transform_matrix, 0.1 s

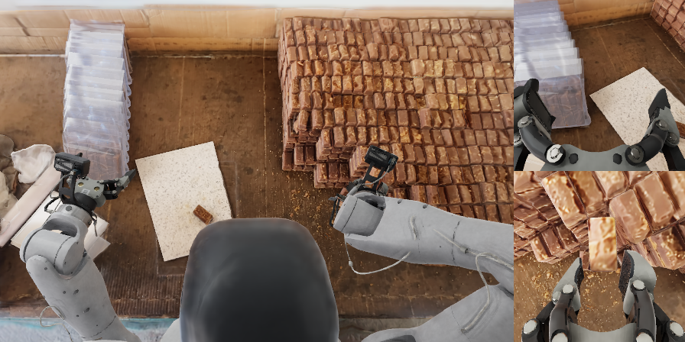R 422 -306 152, 59 -32 -74, -47 -88 0, 45. L 460 341 227, 93 -26 -26, -27 -96 0, 121. Camera 66 -7 1112, 39 -1 -92, -1 -100 1
right matrix: 0.654 -0.468 0.595 0.422 -0.345 -0.884 -0.316 -0.306 0.673 0.002 -0.739 0.152; gripper: 0.045
left matrix: 0.250 -0.269 0.930 0.460 -0.069 -0.963 -0.260 0.341 0.966 0.001 -0.259 0.227; gripper: 0.121

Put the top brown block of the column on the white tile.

right matrix: 0.660 -0.467 0.588 0.422 -0.344 -0.884 -0.316 -0.307 0.667 0.006 -0.745 0.149; gripper: 0.018
